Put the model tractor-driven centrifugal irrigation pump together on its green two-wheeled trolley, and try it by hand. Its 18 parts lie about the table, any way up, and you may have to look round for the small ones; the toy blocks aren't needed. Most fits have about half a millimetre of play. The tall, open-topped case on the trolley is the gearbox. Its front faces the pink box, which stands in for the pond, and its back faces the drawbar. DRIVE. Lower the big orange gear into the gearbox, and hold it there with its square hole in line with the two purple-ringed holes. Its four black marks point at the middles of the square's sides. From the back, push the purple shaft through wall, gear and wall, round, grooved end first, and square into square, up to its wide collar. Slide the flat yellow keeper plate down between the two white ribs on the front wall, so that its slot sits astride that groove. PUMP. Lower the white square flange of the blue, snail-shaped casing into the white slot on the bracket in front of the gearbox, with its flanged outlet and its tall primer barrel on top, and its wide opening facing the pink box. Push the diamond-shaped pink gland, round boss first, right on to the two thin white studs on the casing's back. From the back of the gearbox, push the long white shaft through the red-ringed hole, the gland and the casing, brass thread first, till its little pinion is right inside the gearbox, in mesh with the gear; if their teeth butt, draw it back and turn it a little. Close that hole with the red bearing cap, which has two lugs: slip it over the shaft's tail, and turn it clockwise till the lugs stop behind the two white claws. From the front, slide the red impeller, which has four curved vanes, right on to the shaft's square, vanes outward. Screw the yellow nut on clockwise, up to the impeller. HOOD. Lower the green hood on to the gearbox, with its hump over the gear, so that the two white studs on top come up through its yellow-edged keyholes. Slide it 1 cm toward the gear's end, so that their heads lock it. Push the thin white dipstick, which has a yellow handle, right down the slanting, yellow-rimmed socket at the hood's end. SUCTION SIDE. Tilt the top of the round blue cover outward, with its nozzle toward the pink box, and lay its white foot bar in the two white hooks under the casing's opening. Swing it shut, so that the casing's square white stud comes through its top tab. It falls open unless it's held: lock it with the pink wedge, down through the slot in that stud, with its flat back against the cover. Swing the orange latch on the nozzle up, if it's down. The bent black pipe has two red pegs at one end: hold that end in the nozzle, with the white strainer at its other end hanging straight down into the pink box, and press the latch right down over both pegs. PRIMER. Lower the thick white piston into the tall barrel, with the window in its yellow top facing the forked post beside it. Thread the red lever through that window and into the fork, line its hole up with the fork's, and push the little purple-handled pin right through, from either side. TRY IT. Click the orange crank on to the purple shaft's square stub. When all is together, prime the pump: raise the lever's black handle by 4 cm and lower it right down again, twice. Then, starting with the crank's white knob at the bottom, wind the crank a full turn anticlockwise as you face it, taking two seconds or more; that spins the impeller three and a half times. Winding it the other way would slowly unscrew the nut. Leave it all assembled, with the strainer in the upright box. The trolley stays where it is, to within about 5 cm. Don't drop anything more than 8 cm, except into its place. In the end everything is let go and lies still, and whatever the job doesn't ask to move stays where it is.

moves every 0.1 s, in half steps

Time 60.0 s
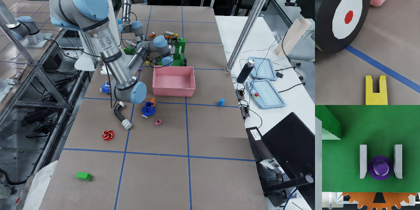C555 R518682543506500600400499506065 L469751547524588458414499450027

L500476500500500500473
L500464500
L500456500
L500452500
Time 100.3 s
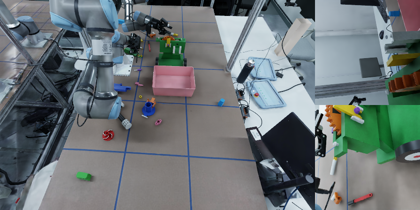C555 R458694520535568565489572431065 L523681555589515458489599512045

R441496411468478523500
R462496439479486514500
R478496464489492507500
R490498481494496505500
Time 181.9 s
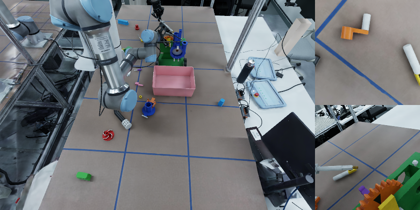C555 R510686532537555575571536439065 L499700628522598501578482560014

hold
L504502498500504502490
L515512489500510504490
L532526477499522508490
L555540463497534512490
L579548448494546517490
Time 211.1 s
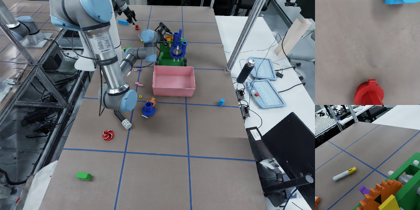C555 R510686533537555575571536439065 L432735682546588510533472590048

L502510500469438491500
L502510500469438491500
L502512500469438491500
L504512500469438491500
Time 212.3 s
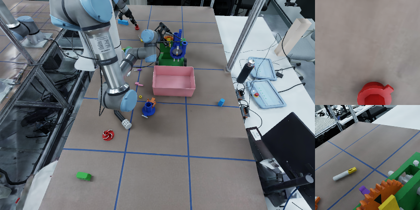C555 R510686533537555575571536439065 L434739683548587512477499597048

L504512500
L504510500
L504510500
L504510500
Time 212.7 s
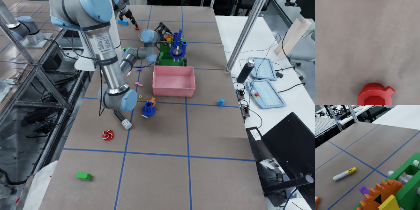C555 R510686533537555575571536439065 L435741683549587512477500597048

L504508500
L502508498
L502508498
L502508498
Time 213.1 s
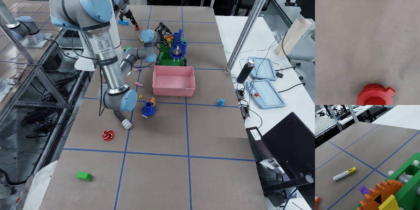C555 R510686533537555575571536439065 L435742683549587512477500597048

L502508498
L504508500
L504508500
L504508500
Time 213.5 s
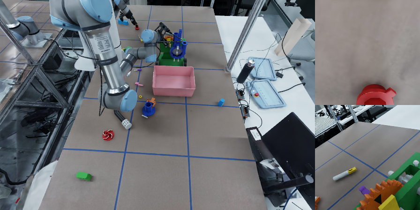C555 R510686533537555575571536439065 L436742683549587512477500597048

L504508498
L502508498
L502506498
L500504498
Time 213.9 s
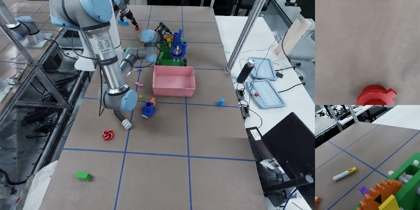C555 R510686533537555575571536439065 L436743683549587512477500597048

hold
hold
hold
L498502498500500500460
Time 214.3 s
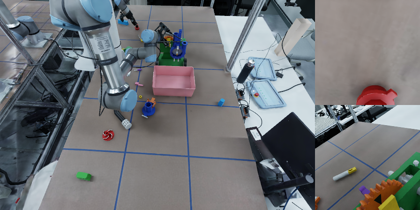C555 R510686533537555575571536439065 L436743683549587512477500597048

L500500498500500500460
L500500498500500500460
hold
L500500500500500500460
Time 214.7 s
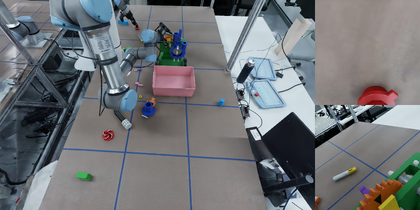C555 R510686533537555575571536439065 L436743683549587512477500597029

L500500500500500500471
L500488500500500500471
L500476500500500500471
L500464500
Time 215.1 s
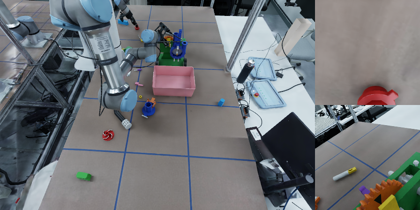C555 R510686533537555575571536439065 L436743683549587512477500597029

L500456502
L500452502
L500462502
L502474502
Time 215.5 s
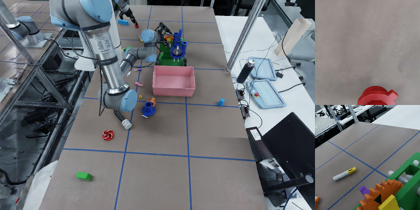C555 R510686533537555575571536439065 L436737683549587512477500597029

L502484502
L502492502
L502496502
hold
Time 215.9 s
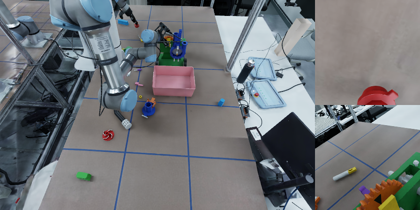C555 R510686533537555575571536439065 L436736683549587512477500597029

hold
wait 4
L500500500498496500490
L500500498496486500490
L502502496492470501490
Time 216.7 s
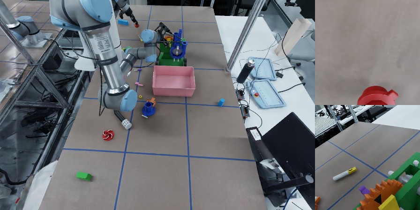C555 R510686533537555575571536439065 L436736683548587512475500597029

L505502491488452499490
L506504481482432498490
L511506469476414498490
L519506450468400497490
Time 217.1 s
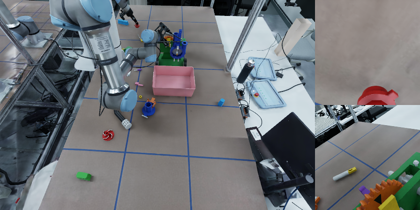C555 R510686533537555575571536439065 L437736682545587519451506587029

L531504427458388498490
L549500399447380497490
L570492373439376496490
L596478348429376495490
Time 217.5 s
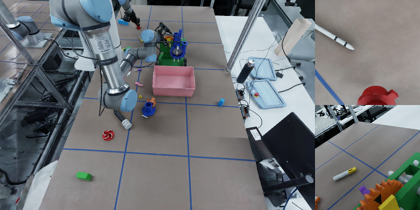C555 R510686533537555575571536439065 L441737674537590522420519557029

L624460329421380494490
L653436316413386492490
L679410312407394489490
L647420353427424489490
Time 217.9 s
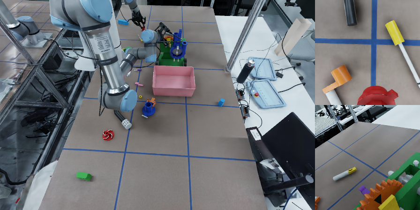C555 R510686533537555575571536439065 L458731651532595506405532497029

L657400360426432487490
L664378370426440485490
L677354372422444483490
L641378402438458486490
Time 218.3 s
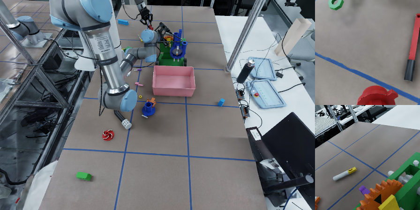C555 R510686533537555575571536439065 L478718635538592487413531462029

L640368412440464484490
L629364423444470483490
L622362432448474481490
L607372443454480482490
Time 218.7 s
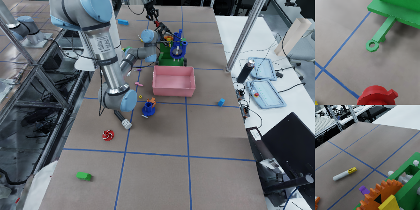C555 R510686533537555575571536439065 L493702626547584472421525444029

L583398460464486485490
L554430473477492490490
L533458485485496495490
L517476490492498497490
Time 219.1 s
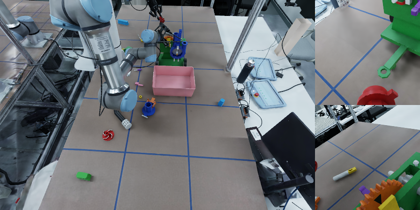C555 R510686533537555575571536439065 L501693622552578465425522438029

L510488495
L506494497
L504498498
hold
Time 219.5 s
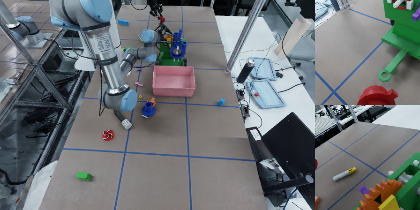C555 R510686533537555575571536439065 L502691622553577464425521437029

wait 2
L502506496
L505518485496504502490
L513536469490508505490
L523556446483516508490
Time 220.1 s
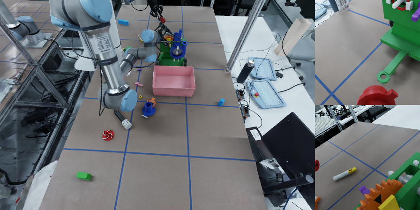C555 R510686533537555575571536439065 L503693620552577462424519437029

L535572422475522510490
L549582399469530511490
L563584377465538509490
L575576360463546508490
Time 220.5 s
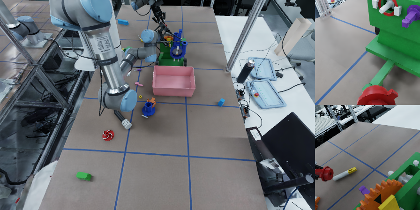C555 R510686533537555575571536439065 L508703609543573447417509445029

L586562351462552506490
L596542346462558502490
L600520350464562497490
L603500359467564495490
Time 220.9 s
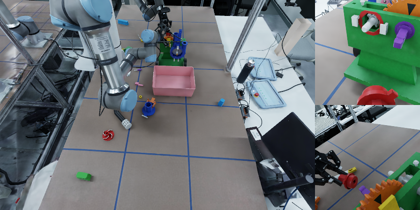C555 R510686533537555575571536439065 L519709590528563428407500464029

L600480374471564491490
L594466390475562488490
L586456409481558488490
L573454429485550487490
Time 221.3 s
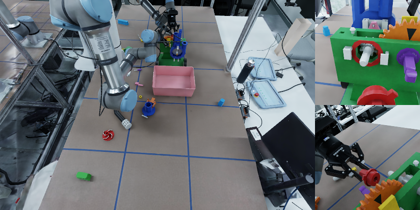C555 R510686533537555575571536439065 L531706576510554416401501489029

L559458448489542487490
L543466466493530491490
L526478479495520492490
L515486489498512496490
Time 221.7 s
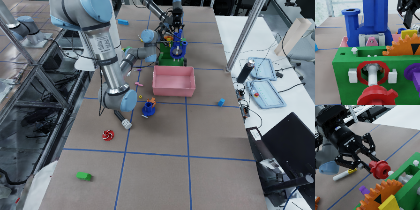C555 R510686533537555575571536439065 L537702571500550413400505503029

L508494495500506498490
L502496498
hold
hold
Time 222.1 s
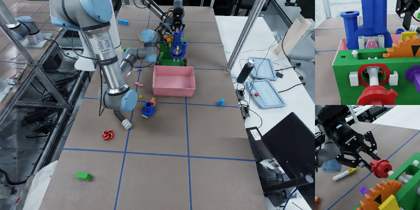C555 R510686533537555575571536439065 L537701570498550413400506505029

hold
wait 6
L502504502
L504502500502502498490
L503502494
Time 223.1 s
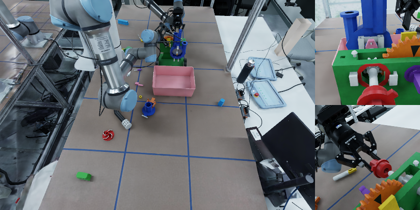C555 R510686533537555575571536439065 L537701570498550414400506505029

L503502488
L502500480
L499500474
L499500472
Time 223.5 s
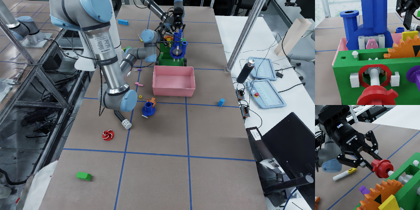C555 R510686533537555575571536439065 L538702569498551414400507506029

L497500470
L498500474
L498500476
L496498476
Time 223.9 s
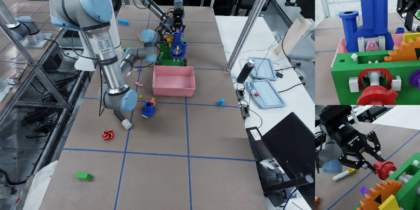C555 R510686533537555575571536439065 L537702566498551414400507506029

L498500478
L498498478
L498500478
L498500480
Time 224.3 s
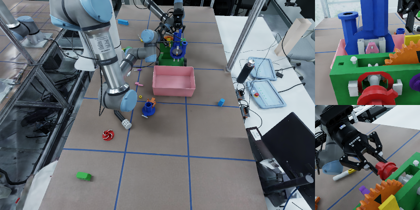C555 R510686533537555575571536439065 L537702564498551414400507506029

L498500480
L498500482
L498500482
L498500484
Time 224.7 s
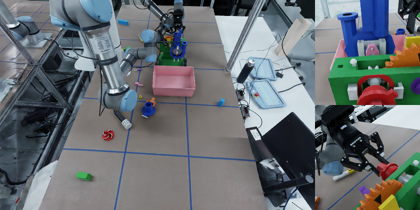C555 R510686533537555575571536439065 L537702563498551414400507506029

L499498486
L499498486
L499498486
L499500486
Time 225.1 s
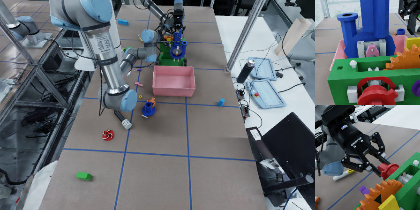C555 R510686533537555575571536439065 L537702562498551414400507506029

L499500486
L499500486
L499500486
L499500486
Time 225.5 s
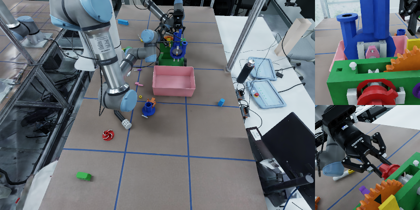C555 R510686533537555575571536439065 L537702561498551414400507506029

L499500486
L499500488
L499500490
L499500492
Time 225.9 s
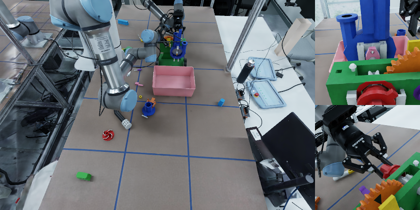C555 R510686533537555575571536439065 L537702560498551414400507506029

L499500492
L499500494
L500500496
hold
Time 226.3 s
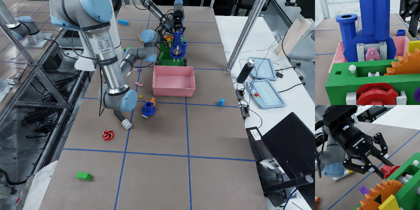C555 R510686533537555575571536439065 L537702559498551414400507506029

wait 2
L500500498
hold
L500500496
L499500494
L499500494
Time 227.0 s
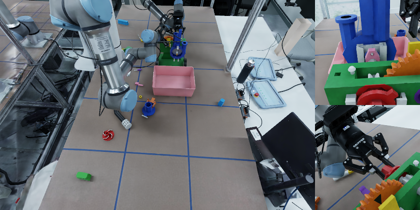C555 R510686533537555575571536439065 L537702558498551414400507506029

L499500494
L499500494
L499500494
L499500492
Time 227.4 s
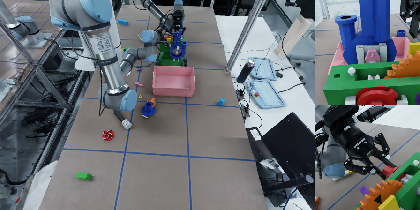C555 R510686533537555575571536439065 L537702557498551414400507506029

L499500492
L499500494
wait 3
L500500498499500494490
L500500500499500488490
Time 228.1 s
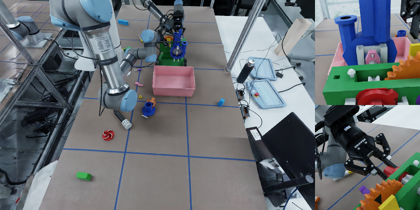C555 R510686533537555575571536439065 L537702557498551414400507506029

L500498500498500484490
L500500502498500480490
L500498502500500478490
L498498502500500478490
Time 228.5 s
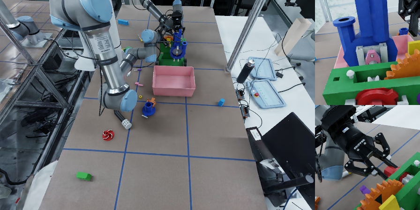C555 R510686533537555575571536439065 L537702556502550414401515506029

L498498502500500476490
L498500502500500476490
L498500502498500476490
L498500502498500476490
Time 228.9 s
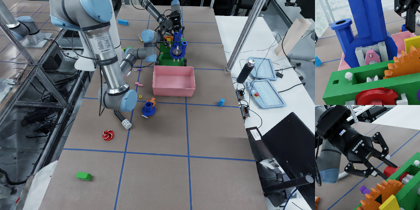C555 R510686533537555575571536439065 L537702556507550414403525506029

L498500502498500476490
L498500502500500476490
L498500502500500478490
L498500502500500478490
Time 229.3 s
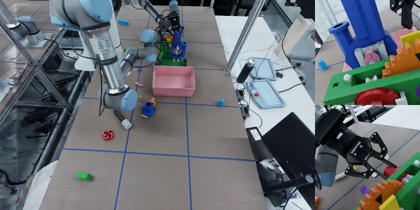C555 R510686533537555575571536439065 L537702556512548413406534506029

L498500502500500478490
L498500502498500476490
L498500502498500476490
L498498502498500476490
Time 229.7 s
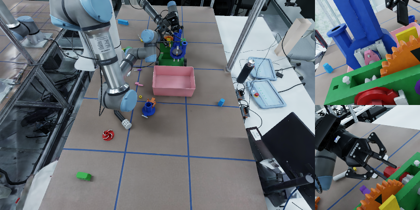C555 R510686533537555575571536439065 L537702556517546413410543506029

L498498502500500476490
L498498502500500476490
L498498502500500476490
L498500502500500478490
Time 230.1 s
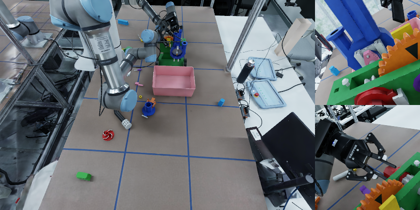C555 R510686533537555575571536439065 L537701556522544413415552505029

L498500502498500478490
L498500502498500478490
L498500502498500476490
L498500502500500476490
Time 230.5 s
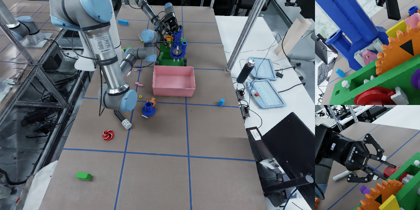C555 R510686533537555575571536439065 L538701556526541413420560505029

L498498502500500476490
L498498502500500476490
L498498502500500476490
L498498500498500476490
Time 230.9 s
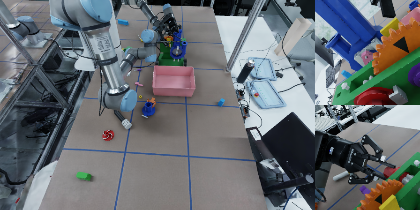C555 R510686533537555575571536439065 L538701556530538413427568505029

L498498500498500476490
L498498500498500478490
L498500502498500482490
L498500502499500488490
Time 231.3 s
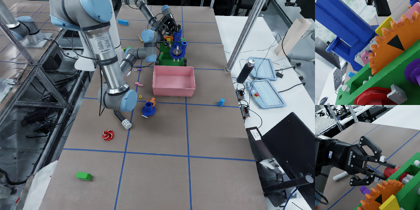C555 R510686533537555575571536439065 L538701556534535413433574504029

L498500502499500494490
hold
hold
hold
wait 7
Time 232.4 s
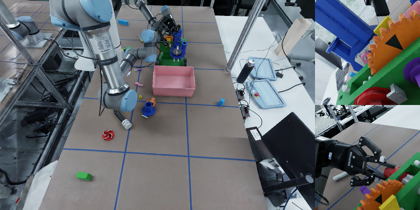C555 R510686533537555575571536439065 L538701556534534413435576504029

L498500502500502500516
L496500502500502500516
L496500502500502500516
L496500502500502500516
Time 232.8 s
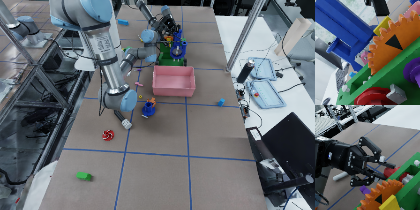C555 R510686533537555575571536439065 L537701556534534412435576504035

L493492511500500500516
L494484521
L491476529
L489472535
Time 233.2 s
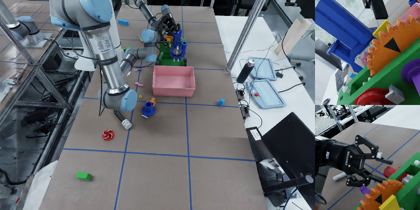C555 R510686533537555575571536439065 L536700558534534412435576504045

L490468537
L489470535
L493476527
L494484519
